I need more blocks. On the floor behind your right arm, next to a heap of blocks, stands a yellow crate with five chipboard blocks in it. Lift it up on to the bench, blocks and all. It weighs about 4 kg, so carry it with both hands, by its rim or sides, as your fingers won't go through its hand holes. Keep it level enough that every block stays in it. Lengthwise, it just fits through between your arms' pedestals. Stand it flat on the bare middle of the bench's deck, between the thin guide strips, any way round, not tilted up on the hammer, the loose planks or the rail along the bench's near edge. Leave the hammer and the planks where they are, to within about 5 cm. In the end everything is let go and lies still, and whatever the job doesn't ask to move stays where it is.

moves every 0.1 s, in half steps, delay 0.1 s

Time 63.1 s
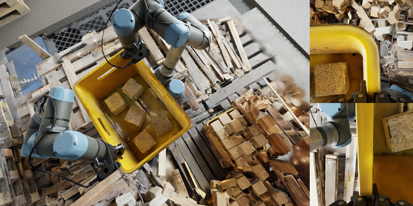C574 R463689364493598518419504442010 L448689238517597482419504442010

R494500526 L518500529
R494500526500494500490 L518498529500494500491
R494500529 L519500530500494500491
R492500525500494500490 L517500526500494500491
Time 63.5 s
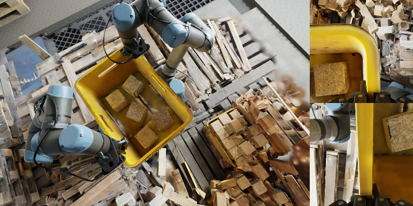C574 R462689370492598517420504440010 L452689243518597482420504440010

R496500526 L514500527
R501500526 L513500529
R504502528 L514500531
R506500529499498502490 L514502531500498500491
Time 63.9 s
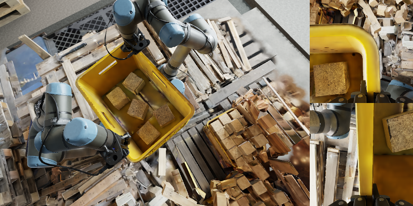C574 R462689376492598517422505438010 L455690248518597483421504438010

R504502528 L514500531
R504500528 L514500531
R504502528500498500490 L515502530500498500491
R505500526 L516502528
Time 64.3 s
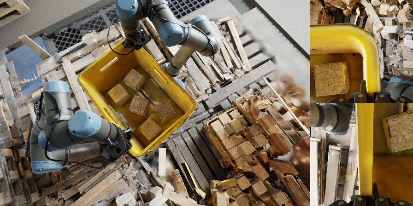C574 R464690381491598517422504437010 L457690254518597483422504438010

R508502526 L512502528
R513502526 L509502528
R514504527 L506502529
R514502527500502500490 L506502529500502500491
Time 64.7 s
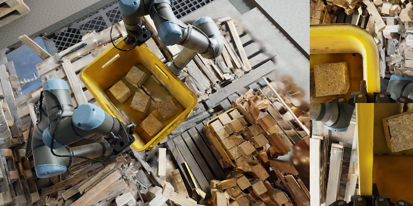C574 R466690386491598517423504437010 L459690259519597483422504437010

R514502527 L505502531
R514502527 L505502531
R513502526500502500490 L505502531500502500491
R513502526 L506502529
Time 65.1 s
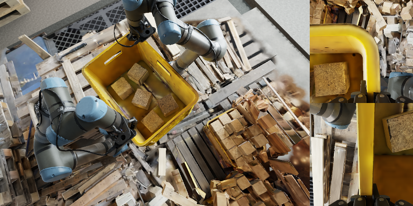C574 R469690391492598518422504438010 L460691264518597483422504438010

R514502524500504500490 L503502527500504500491
R516504524500504500490 L500502528
R519502523500506500490 L497502528500506500491
R518502525499506502490 L498502531
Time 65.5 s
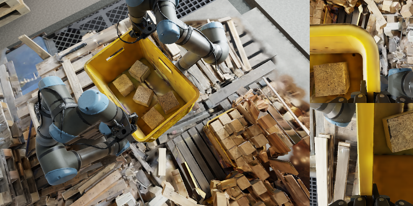C574 R472691396492598518420505440010 L460691269518597482420504440010

R518502525 L498502531502506501491
R518504525499506502490 L499502530500504500491
R519504523 L497502528500506500491
R517502522500506500490 L497502528
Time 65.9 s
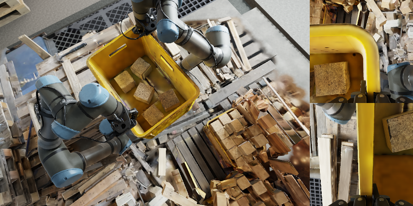C574 R475691400492598518418504443010 L460691274517597482418504443010

R517502522500506500490 L493502528500506500491
R517502522498508499490 L490502529500506500491
R516504524498506499490 L487502530500508500491
R515504523498506499490 L486502531500508500491
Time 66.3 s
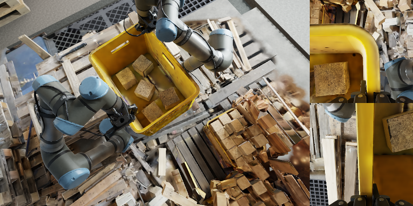C574 R479692405494598518415504447010 L458692279517597481416504446010

R516502521500506500490 L486502531500508500491
R517504522500508500490 L486504531500508500491
R517504522500508500490 L488502532500506500491
R516504521500508500490 L487502530500506500491
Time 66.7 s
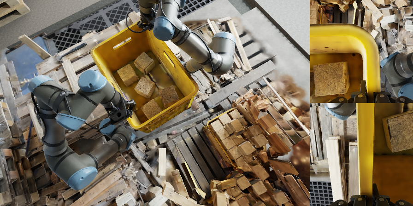C574 R483692409495598519413504451010 L455693285515597480413504451010

R510502518500506500490 L487502527500506500491
R508502518499506502490 L487502527500506500491
R508502518499506502490 L484502528500506500491
R508502518500506500490 L483502529500506500491
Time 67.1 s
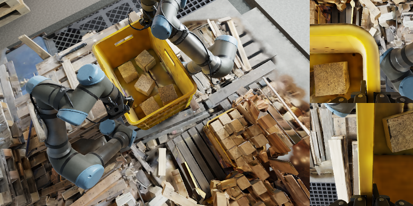C574 R485693412495598519411504454010 L453693289515597480411504454010

R508502518500506500490 L481502528500508500491
R508502518500506500490 L483502529500508500491
R508502518499506502490 L483500529501506498491
R506502517500506500490 L484502528500506500491
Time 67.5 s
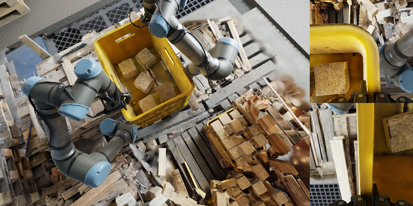C574 R487693416496598519409504458010 L449693294513597479409504459010

R503502518500506500490 L484502528
R502502517498506499490 L485502526500506500491
R502502520 L483502529
R502500517500506500490 L481500528498506499491
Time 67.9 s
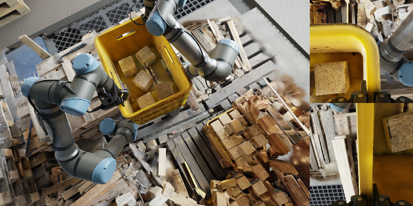C574 R488694419497598518408504462010 L446693299513597479408504462010

R502500517 L481502528
R501502519500506500490 L484502528498506499491
R502500520500504500490 L484502530500506500491
R501500519500506500490 L484502528500506500491
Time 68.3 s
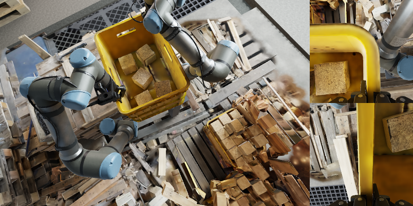C574 R488694423498598519407504465010 L442694304512597479406504465010

R499500518 L482502527
R498502520500504500490 L482502527498504499491
R496500519500504500490 L482502527
R496502519 L482502527498504499491
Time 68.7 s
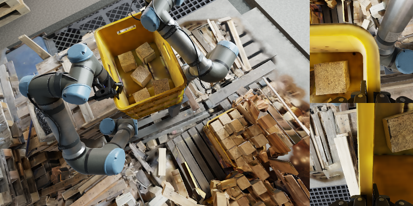C574 R488695426498598519406505467010 L439694309511597478405504468010

R495500520501504503490 L484502528500504500491
R497500521501504503490 L483502529
R497502521500506500490 L483502529500504500491
R496502519 L482502527499504497491
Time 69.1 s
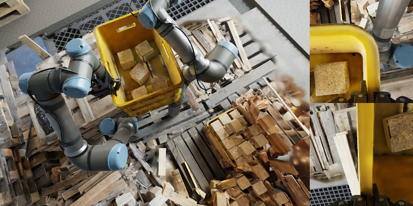C574 R488695429498598519405504470010 L435694313510597478405503470010

R496502519 L482504527
R493502519500504500490 L482504527
R491502520 L482506527500502500491
R491502520 L481506528
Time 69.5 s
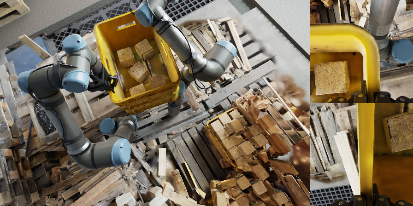C574 R487696433499598519404505472010 L432695318511597478404504471010

R492502521502504501490 L481506528500504500491
R492502521 L479506527
R491502520 L481506528498504499491
R492504518500502500490 L483506525
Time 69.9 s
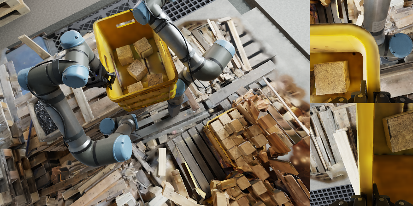C574 R485696436499598519404504474010 L429696322510597478404504473010

R489504519 L481506524498504499491
R487504518500502500490 L480506526
R483504520 L479508525
R484506519500502500490 L479510525
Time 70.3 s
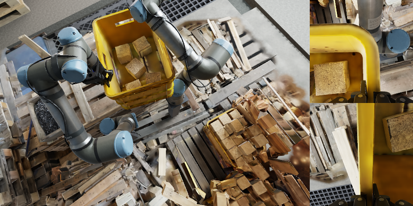C574 R483697439500598519403505475010 L424697327510597477403504475010

R483506520 L479510525501502498491
R483506520501504503490 L479510525
R483506520 L479508525
R484506519 L480508523498502499491
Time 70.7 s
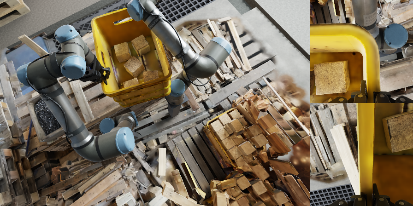C574 R480699443499598519403504477010 L420698331510597477403504476010

R483508518 L481510521
R480510518 L479512520
R476510521 L478512522
R476510521 L478512522
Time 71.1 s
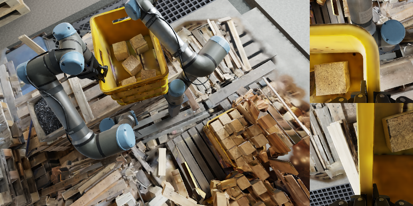C574 R477701446499598519403504477010 L416700334509597477403504477010

R476512521 L478512522
R477510519 L478514522
R477510519 L476514521
R478510517 L480512518
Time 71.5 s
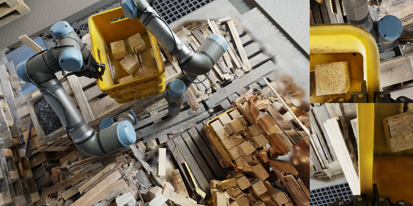C574 R473703450499598519403504477010 L412702338509597477403504477010

R478510517 L480512518
R475510518 L482514515
R474510517 L479516516
R471512518 L480514514
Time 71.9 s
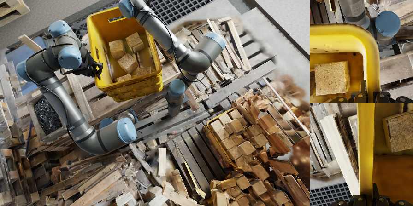C574 R469705453499598519403504477010 L408705341510597477403504477010

R472510516 L480514514
R473512519 L480514514
R474510517 L480514514500498500491
R474510517 L480514514
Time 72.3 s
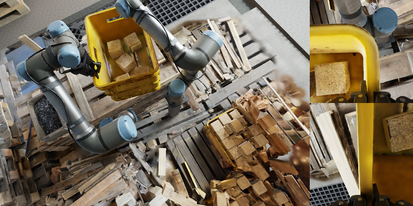C574 R465707455499598519403504477010 L405707343509597477403504477010

R475510515501498498490 L481514512
R472512516 L483516513
R472512516 L482516510500498500491
R470512515502498501490 L482516510
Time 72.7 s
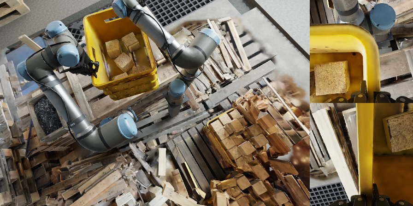C574 R461710458500598519403505476010 L401709346509597477403504476010

R470510515 L482514510
R470512515500496500490 L482514510499498497491
R472514516 L484516511
R473510514 L485514510
